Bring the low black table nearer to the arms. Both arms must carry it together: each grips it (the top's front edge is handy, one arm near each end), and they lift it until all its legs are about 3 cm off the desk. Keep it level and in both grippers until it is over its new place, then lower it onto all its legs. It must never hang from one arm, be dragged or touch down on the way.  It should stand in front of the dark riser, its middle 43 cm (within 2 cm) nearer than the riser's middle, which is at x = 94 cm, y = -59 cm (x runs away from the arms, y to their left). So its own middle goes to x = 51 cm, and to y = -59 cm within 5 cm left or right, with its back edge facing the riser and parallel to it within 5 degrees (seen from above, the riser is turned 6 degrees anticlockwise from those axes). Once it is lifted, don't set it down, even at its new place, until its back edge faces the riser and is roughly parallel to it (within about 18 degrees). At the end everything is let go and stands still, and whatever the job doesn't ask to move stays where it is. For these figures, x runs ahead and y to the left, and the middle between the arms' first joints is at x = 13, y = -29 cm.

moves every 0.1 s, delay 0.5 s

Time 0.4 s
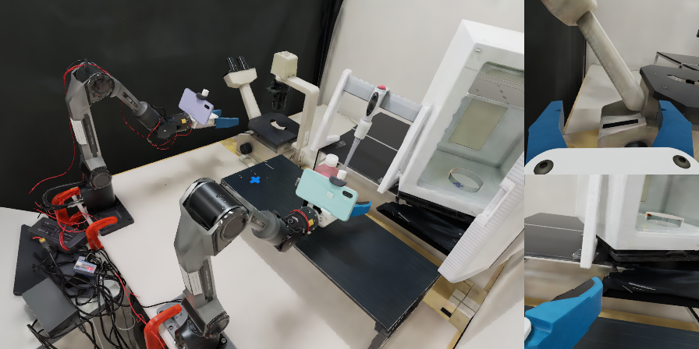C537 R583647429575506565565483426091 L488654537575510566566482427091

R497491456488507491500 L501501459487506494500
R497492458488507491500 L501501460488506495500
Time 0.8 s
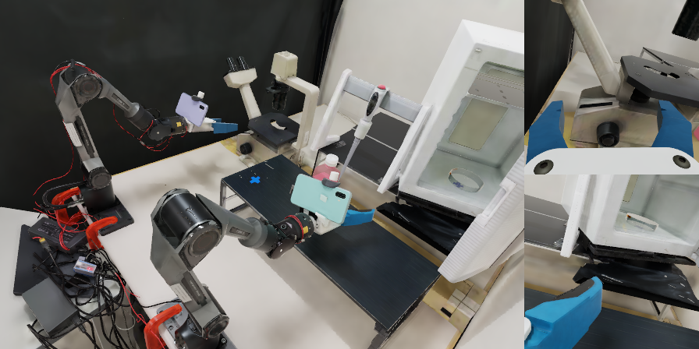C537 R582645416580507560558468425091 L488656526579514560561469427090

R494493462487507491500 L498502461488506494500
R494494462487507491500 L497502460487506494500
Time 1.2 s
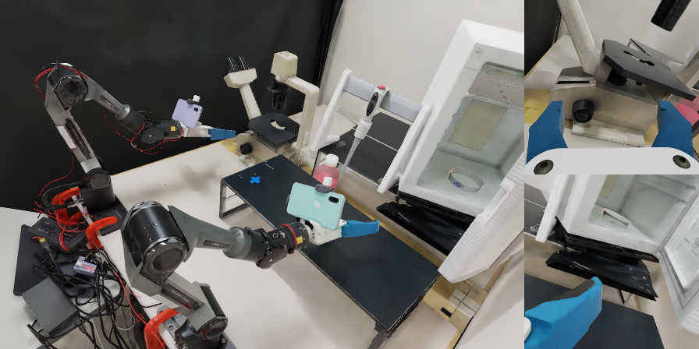C537 R582642402585506552549454425091 L489657513583517553554457428090

R492496465486508492500 L497503460487507495500
R492497464485508492500 L496503458487507495500
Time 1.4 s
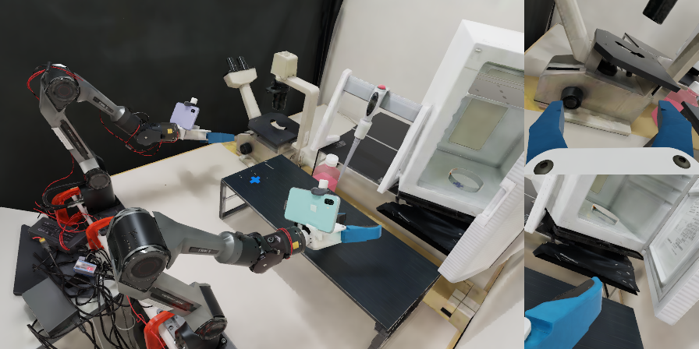C537 R581641397587505549544449426091 L488658508585518550552451430090

R493497468486508493500 L496502463487506495500
R492498466487508493500 L495502462486506496500
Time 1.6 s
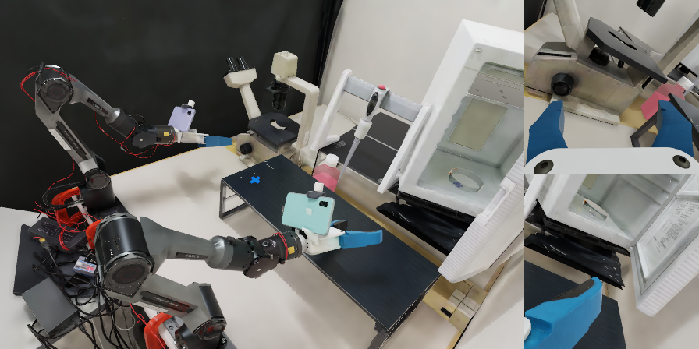C537 R580640389590503544538441428091 L488659500587519545547443432090

R490499466484509493500 L494503460485507496500
R492500471486508494500 L495502465487506496500
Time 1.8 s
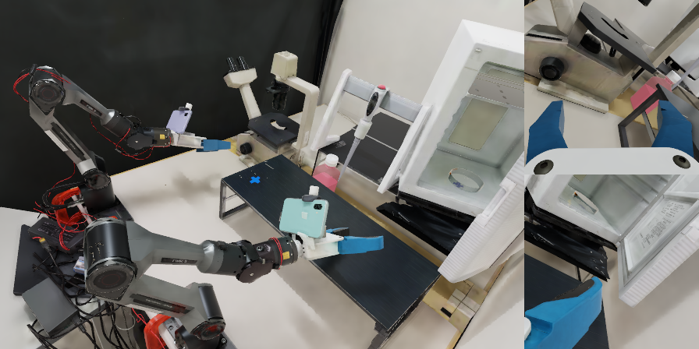C537 R579639384591502541532435431091 L488660493589521540543438434090

R491501472484508495500 L495502463486506496500
R491500468483509494500 L495502460485507496500
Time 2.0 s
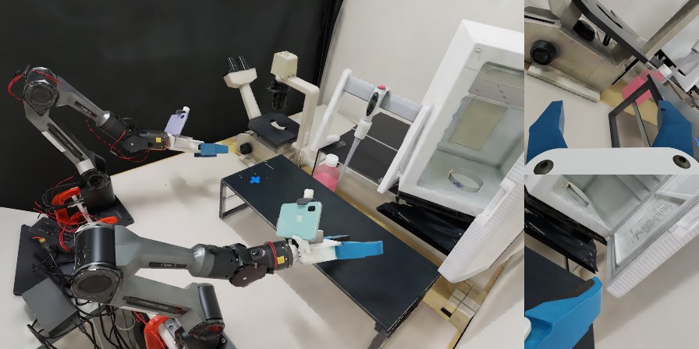C537 R578639378593501536526429435091 L487661487591521535540433438090

R493502473486508496500 L496500469487505497500
R492503474484508496500 L496500469485505497500
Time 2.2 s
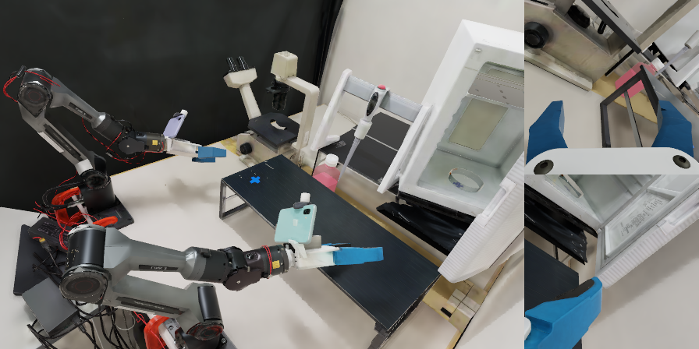C537 R576639372595500531520424438091 L486662481593522531537427442090

R490505473481509497500 L495499464483506497500
R490509471478509498500 L496498459479507497500
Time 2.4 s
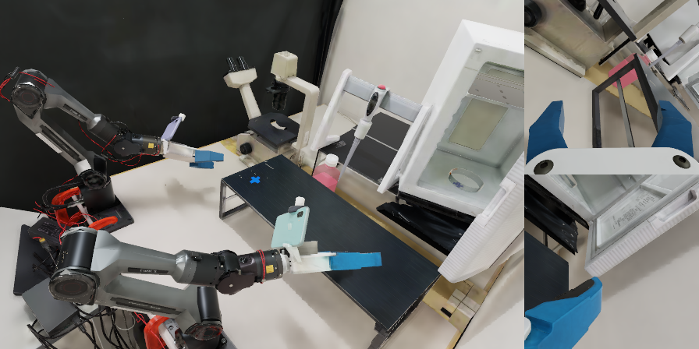C537 R575638368596499528515419444091 L485663475594523525533423445090

R491513472476509500500 L498498458478508497500
R494518479475506502500 L502494459478507498500
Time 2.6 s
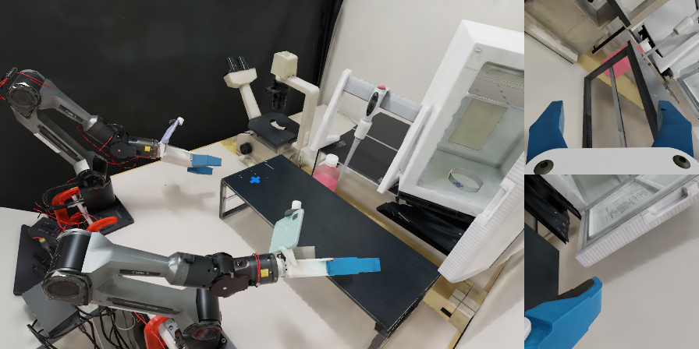C537 R574638362597498522510415449091 L484664469595523520530419450090

R496521486475504504500 L506490459478508498500
R500524497478499506500 L512486465480506498500
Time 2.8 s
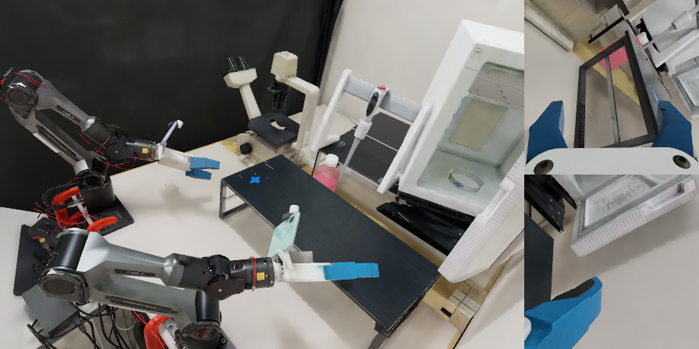C537 R572639358598498518506411455091 L484664463596523515528415455090

R502523505482496507500 L517484473481504498500
R504521508486495507500 L518484477486504498500
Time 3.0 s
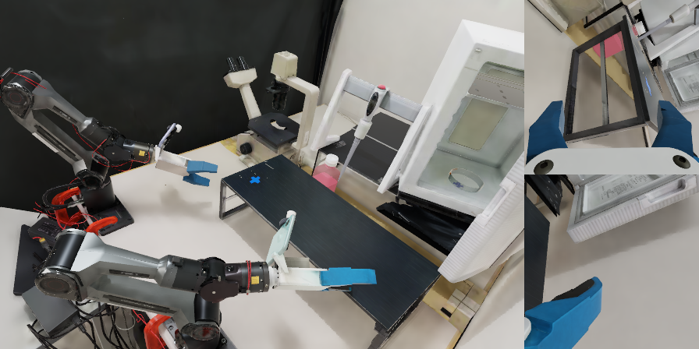C537 R571641354599499513504406466091 L484665457597524509525410465090

R503516507489496506500 L515485484489502498500
R502512508491496505500 L514485488491502497500
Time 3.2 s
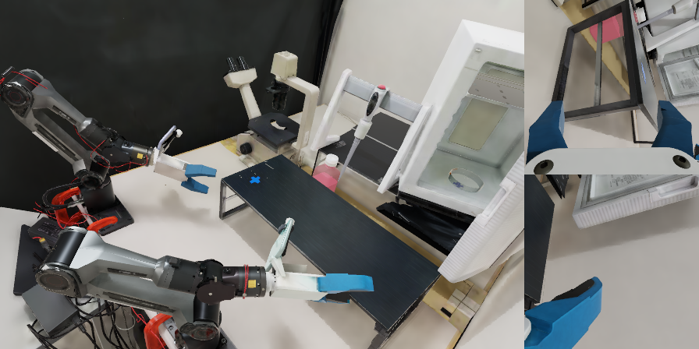C537 R570645351599503511505403478091 L484665450597524502523406473090

R502509508493496503500 L513487491493501497500
R503507507494497503500 L513487493493501497500
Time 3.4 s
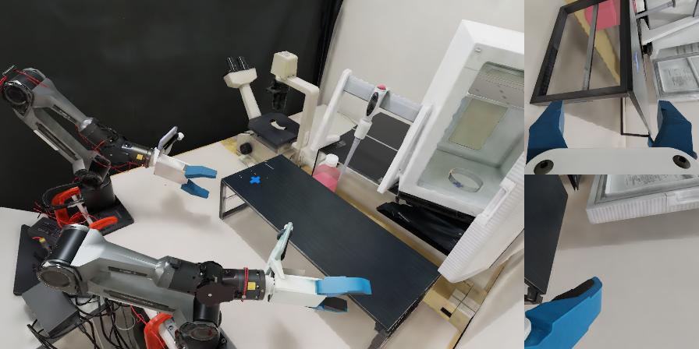C537 R570647351599506511508401485091 L485663446597523498522404481090

R503504507495497502500 L512487493495501497500
R503502507496497501500 L512487494494501498500
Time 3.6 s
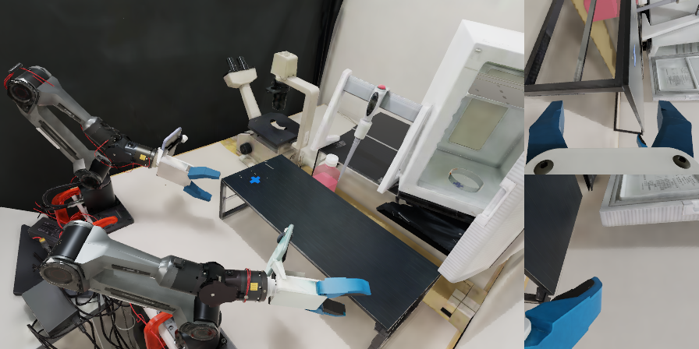C537 R571652352598512513513401493091 L488662443597523495522403488090

R503501506496497501500 L512486494495501497500
R503501506497498501500 L512488494495501498500
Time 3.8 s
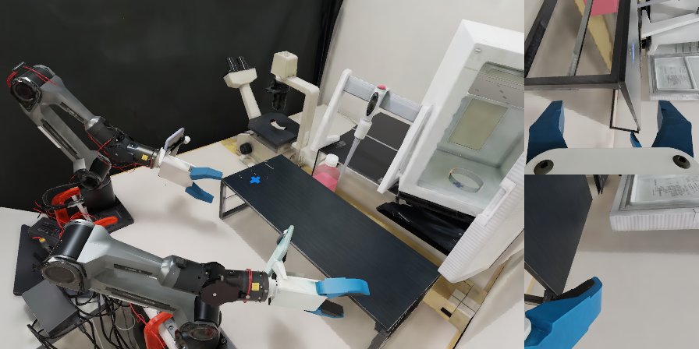C537 R571653353598514514515401495091 L489661442597523494522403490090

R503498505497498500500 L509490496496500498500
R502496503 L507490498497500498500
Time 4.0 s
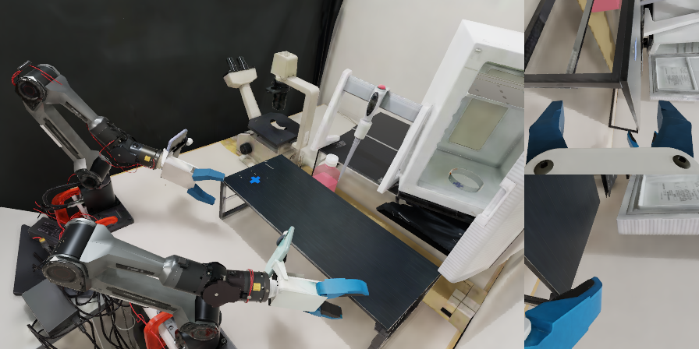C537 R571655354597517515517402498091 L491662441597524493523403493090

R502494501 L504492498498500498500
R502494501 L504492498498500498500
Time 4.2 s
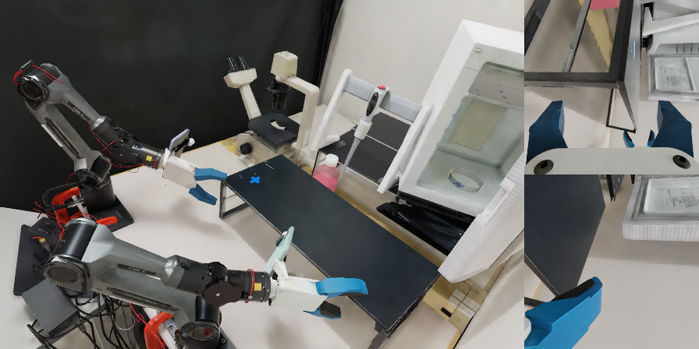C537 R571657355597519517519402500091 L493661440597523491523403495090

R502494500 L503493499
R502494500 L503493498
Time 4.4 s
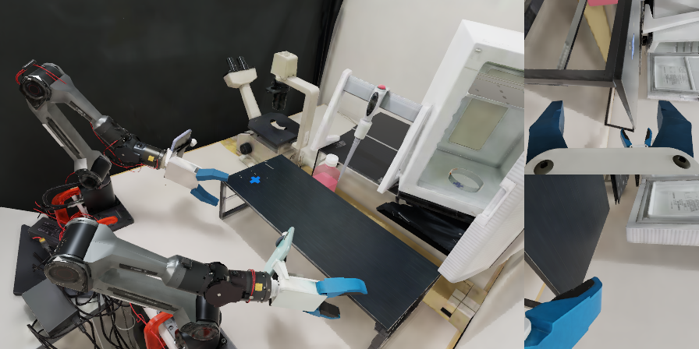C537 R571658356596520517520402501091 L494661439597523491523403496090

R502496500 L503493499
R501497501 L502495499
